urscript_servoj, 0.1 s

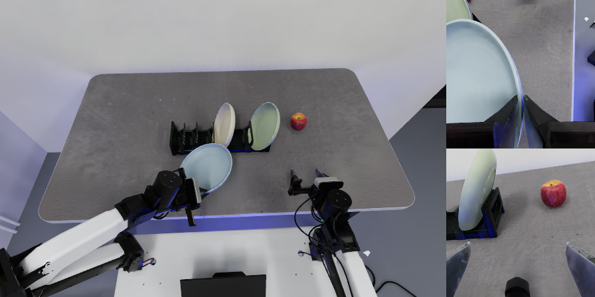R joints 5 1 1 -13 -3 10, 234 -274 113, 96 12 -24, 8 -98 -18, 88. L joints -50 48 29 -18 6 36, 167 66 133, 40 -68 -62, -91 -18 -38, 5. Camera -129 32 839, 54 -4 -84, -5 -100 1
servoj([0.0842, 0.0125, 0.0203, -0.2213, -0.0599, 0.1679]) # right
rq_move(0) # right
servoj([-0.8769, 0.8452, 0.4990, -0.3129, 0.1081, 0.6230]) # left
rq_move(240) # left

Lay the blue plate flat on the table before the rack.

servoj([-0.9997, 0.9088, 0.4737, -0.3402, -0.0283, 0.6992]) # left
rq_move(255) # left
